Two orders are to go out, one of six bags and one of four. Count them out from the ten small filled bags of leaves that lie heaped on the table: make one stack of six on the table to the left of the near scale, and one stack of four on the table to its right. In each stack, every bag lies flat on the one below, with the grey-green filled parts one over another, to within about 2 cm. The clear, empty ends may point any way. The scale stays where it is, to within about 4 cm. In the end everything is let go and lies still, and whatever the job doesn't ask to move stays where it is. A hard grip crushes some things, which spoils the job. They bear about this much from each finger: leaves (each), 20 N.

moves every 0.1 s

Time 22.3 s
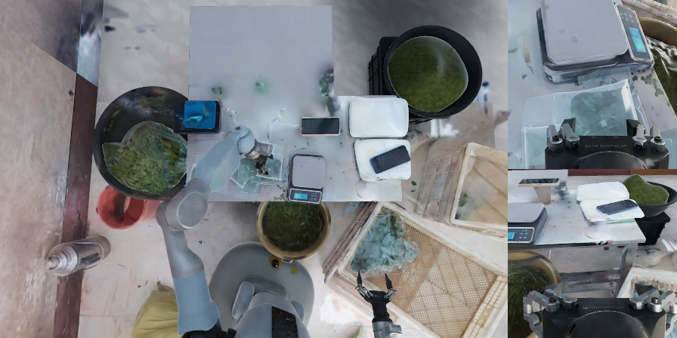C584 R616781179509559580600499490104e555742046 L516802284539589477471488405068e446684239

L500500500500500500488
L500500500500500500488
L500500500500500500494
L500500500500500500494
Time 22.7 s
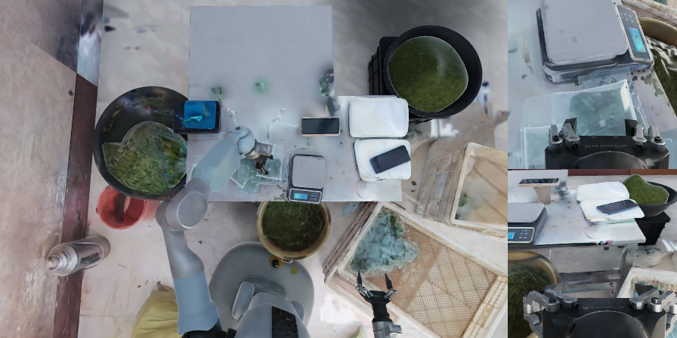C584 R616781179509559580600499490104e555742046 L516802284539589477471488405066e446684239

L500500500500500500494
L500500500500500500504
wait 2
L500492500
L500484500
L496470500
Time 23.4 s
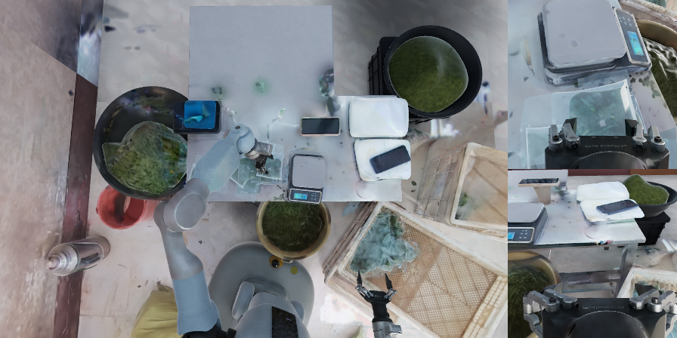C584 R616781179509559580600499490104e555742046 L516798284539589476471488405066e444681238

L491461499
L473462497501498500500
L458468495503496500500
L441481491503495500500
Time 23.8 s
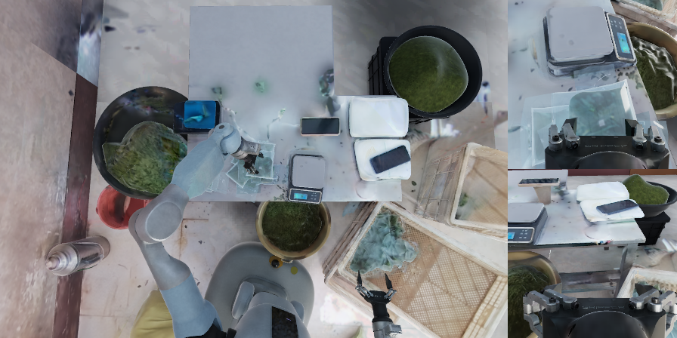C584 R616781179509559580600499490104e555742046 L502784283540590481475490404066e430672232

L435488488503495499500
L430492487502495500500e439500464
L430491488502495500500e441505460
L433490489503494498500
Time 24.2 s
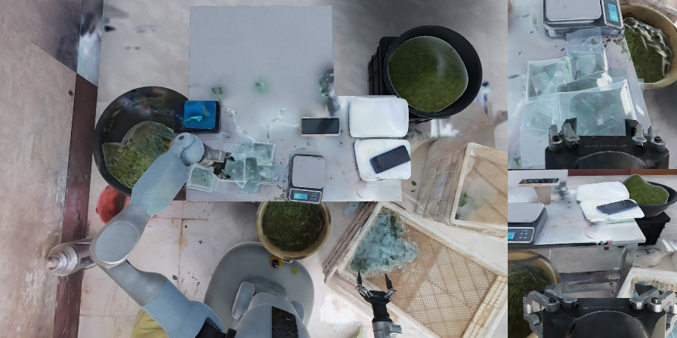C584 R616781179509559580600499490104e555742046 L472781279541590487482494402066e406671217

L432491490504494499500
L433492490503495499500
L436491491503495499500
L451493494503495499500
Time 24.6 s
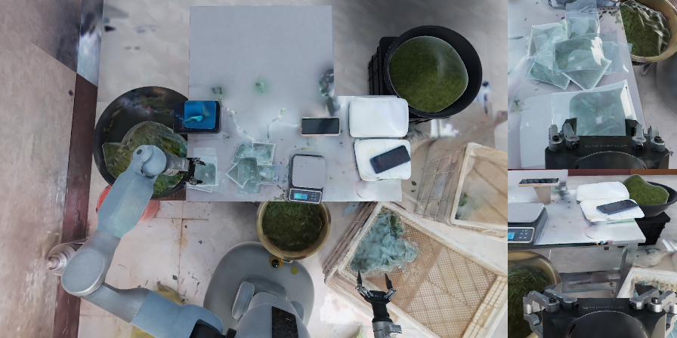C584 R616781179509559580600499490104e555742046 L444779274541591494490498401066e389677200

L468494497502497499500
L486495500
L496498502
hold
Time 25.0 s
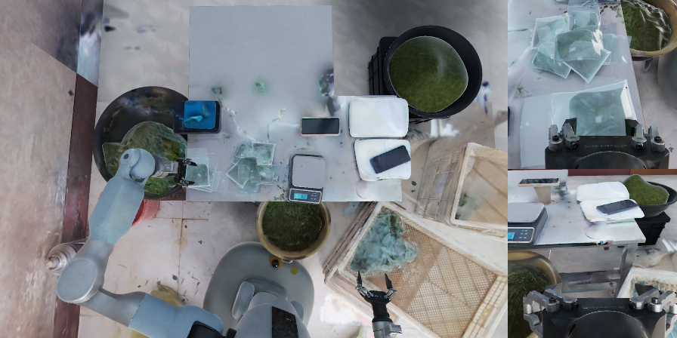C584 R616781179509559580600499490104e555742046 L439777274542591496491500400066e386681195

hold
L500509500
L500518499
L498535497
L498546497
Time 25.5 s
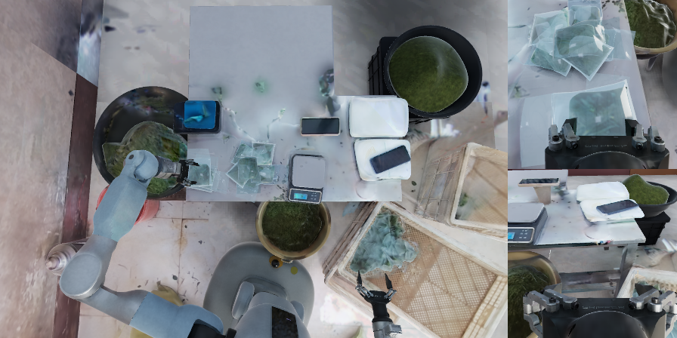C584 R616781179509559580600499490104e555742046 L440787275543590497491501400066e387680197

L496544494
L496535495
L498524498
L498518499
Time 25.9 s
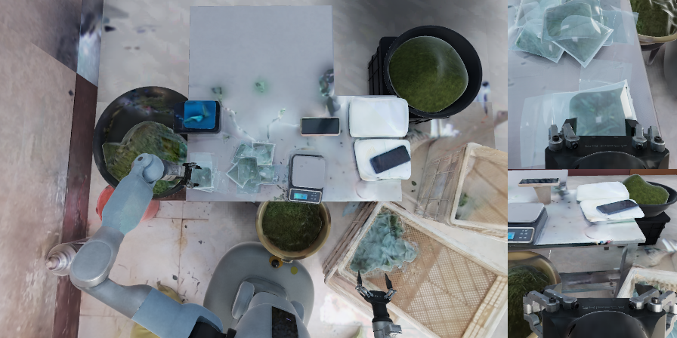C584 R616781179509559580600499490104e555742046 L439800273542591496491500400066e391681203

L499509500500500500525
L499503500500500500525
L500500502500499500519
L500500501500499500505
